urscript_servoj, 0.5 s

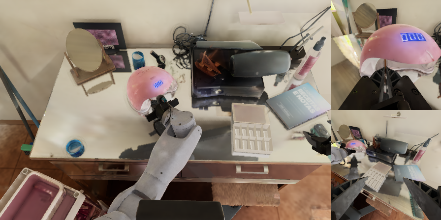R joints 11 33 -11 -120 65 33 31, 355 -394 229, 74 30 -59, 39 -92 2, 82. L joints 67 -103 -64 -65 -24 12 68, 578 106 23, 72 53 -45, 59 -80 1, 3. Camera 13 5 860, 53 5 -84, 3 -100 -4
servoj([0.1993, 0.5731, -0.1971, -2.0982, 1.1375, 0.5846, 0.5460]) # right
rq_move(1) # right
servoj([1.1639, -1.7949, -1.1225, -1.1324, -0.4183, 0.2062, 1.1804]) # left
rq_move(246) # left

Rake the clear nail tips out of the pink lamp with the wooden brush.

servoj([1.1959, -1.6489, -1.0515, -1.2532, -0.5064, 0.3132, 1.0019]) # left
rq_move(255) # left
